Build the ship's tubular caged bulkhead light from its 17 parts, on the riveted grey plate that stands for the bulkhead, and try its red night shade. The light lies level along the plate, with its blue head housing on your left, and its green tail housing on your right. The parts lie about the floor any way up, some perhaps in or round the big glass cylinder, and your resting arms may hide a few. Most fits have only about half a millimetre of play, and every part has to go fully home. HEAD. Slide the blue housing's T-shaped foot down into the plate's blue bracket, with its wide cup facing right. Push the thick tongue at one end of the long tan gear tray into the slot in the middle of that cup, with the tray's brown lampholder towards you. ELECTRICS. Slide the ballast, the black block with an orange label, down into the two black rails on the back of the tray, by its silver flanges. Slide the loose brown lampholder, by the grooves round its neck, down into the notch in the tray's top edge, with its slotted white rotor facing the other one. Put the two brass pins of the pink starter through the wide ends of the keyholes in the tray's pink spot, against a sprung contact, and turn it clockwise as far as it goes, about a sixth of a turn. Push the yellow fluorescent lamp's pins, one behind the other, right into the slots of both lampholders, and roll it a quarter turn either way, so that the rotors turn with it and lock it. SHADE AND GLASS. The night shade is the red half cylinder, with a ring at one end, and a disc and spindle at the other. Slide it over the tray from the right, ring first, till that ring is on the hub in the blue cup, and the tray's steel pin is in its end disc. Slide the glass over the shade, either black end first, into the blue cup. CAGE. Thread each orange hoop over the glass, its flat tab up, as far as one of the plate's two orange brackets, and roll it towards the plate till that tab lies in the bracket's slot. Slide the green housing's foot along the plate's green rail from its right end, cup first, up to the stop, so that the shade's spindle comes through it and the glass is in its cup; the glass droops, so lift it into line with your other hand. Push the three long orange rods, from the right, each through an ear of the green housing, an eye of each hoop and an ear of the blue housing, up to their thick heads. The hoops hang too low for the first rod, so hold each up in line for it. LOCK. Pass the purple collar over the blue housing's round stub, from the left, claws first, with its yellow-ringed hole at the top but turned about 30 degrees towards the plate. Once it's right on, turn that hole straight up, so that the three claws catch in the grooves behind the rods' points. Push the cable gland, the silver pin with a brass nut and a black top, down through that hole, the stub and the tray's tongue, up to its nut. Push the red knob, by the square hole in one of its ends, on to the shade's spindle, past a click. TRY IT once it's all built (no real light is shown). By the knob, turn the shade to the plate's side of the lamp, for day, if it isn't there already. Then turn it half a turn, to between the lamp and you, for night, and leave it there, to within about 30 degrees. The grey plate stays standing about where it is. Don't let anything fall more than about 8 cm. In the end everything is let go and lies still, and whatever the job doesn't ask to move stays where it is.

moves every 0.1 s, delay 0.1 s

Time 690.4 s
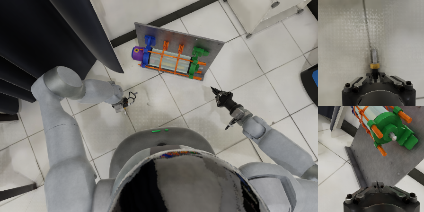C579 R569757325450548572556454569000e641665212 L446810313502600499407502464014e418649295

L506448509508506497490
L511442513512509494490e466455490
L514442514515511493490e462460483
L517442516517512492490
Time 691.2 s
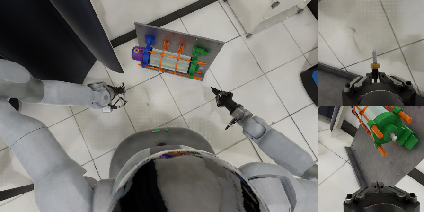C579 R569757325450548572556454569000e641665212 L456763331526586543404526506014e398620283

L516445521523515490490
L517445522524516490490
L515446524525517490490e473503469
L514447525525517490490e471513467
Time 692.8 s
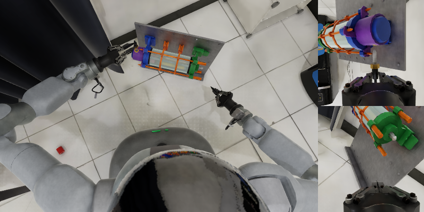C579 R569757325450548572556454569000e641665212 L476710362586501551449501586014e383652261

hold
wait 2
L499501501501500501490
L498503502
L497505503
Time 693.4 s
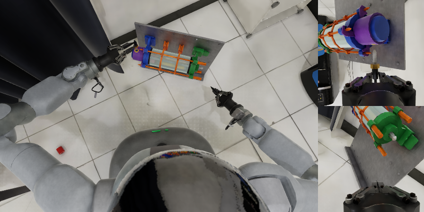C579 R569757325450548572556454569000e641665212 L476710362586501551449500586014e383653260

L499506501e500513492
L500504500e499515490
L498502501
L497501501
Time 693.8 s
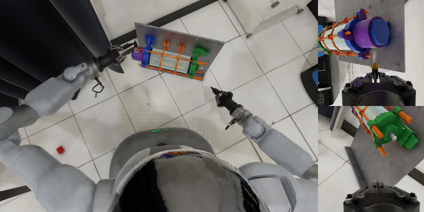C579 R569757325450548572556454569000e641665212 L476711362586501551449500586014e383657258

L498501500
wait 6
L500501500
L500502500
L500503500
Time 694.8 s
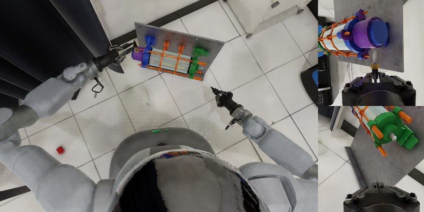C579 R569757325450548572556454569000e641665212 L475712362586501551449500586014e383658258

L501504501e501513492
L501503501e501516490
L499502501
L499502502
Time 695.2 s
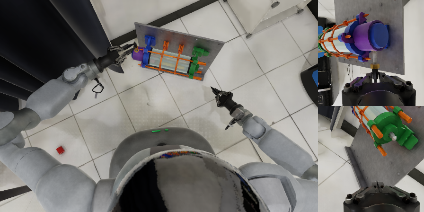C579 R569757325450548572556454569000e641665212 L475713362586502551449500586014e383661255

L501504500
L501504500e502513493
L501505500e503515491
L500505501
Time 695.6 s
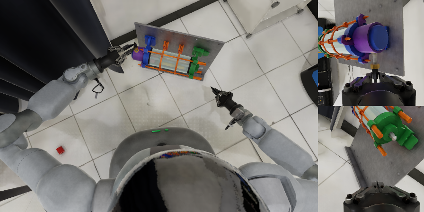C579 R569757325450548572556454569000e641665212 L475715362586502551449500586014e384664254

L500505501
L500505501
L500504500e503512493
L500503500e502511492
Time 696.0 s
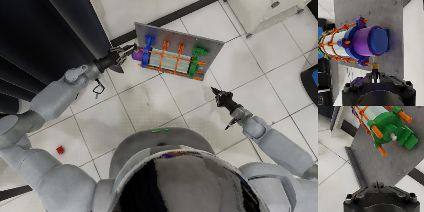C579 R569757325450548572556454569000e641665212 L475717362586502551449499586014e385667253

hold
hold
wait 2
L500502500
L500502500
